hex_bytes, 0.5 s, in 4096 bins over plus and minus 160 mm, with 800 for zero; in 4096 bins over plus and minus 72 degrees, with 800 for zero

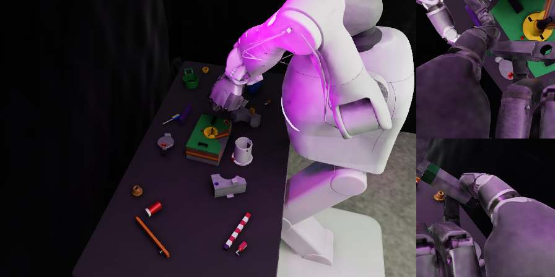R 12 755 923, -53 -24 -81, -4 -95 31, 11, tips -44 -85 196, -44 -104 196, -28 -77 98, -6 -78 91, 12 -85 82. L 49 745 888, 10 82 57, -39 56 -73, 26, tips -47 79 196, -45 112 195, -26 79 99, -6 81 93, 13 87 83. Camera 994, 0 72 69, 100 0 0

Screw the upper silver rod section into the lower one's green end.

8007FF7FA7558137CBFFF8008008008008008008008008008008008008008008007F27FA7F39E384F6E9B57800800800800800800800800800800800800800800800
